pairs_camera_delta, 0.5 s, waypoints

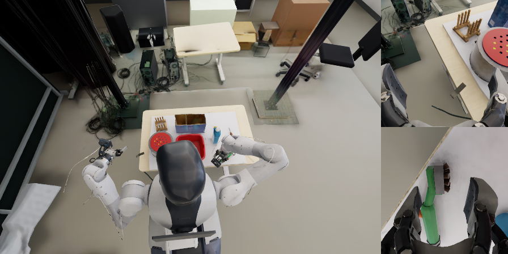R 223 251 1291, -17 61 77, -70 -63 34, 60. L -482 113 1131, 33 -64 70, 94 27 -20, 115. Camera 1294, 0 -49 -87

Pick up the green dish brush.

R: position x=-2 y=+22 z=+21 rotation rx=-0.4 ry=+0.3 rz=-0.6 grip=-41 | L: position x=+142 y=-50 z=+10 rotation rx=-7.0 ry=+13.1 rz=+6.0 grip=-60
